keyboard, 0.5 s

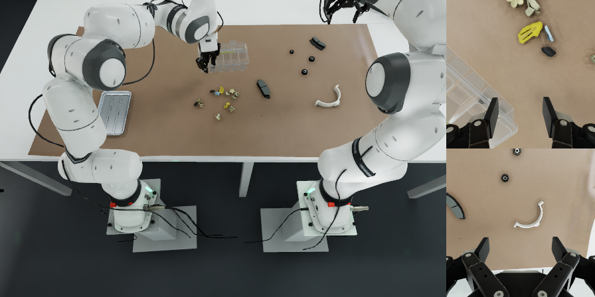R 418 650 819, 6 100 -6, 100 -6 -4, 87. L -78 889 841, 0 100 0, -61 0 -79, 53. Camera 987, -2 90 43, 100 2 0

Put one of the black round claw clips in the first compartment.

L> d8 f10 s33 q17
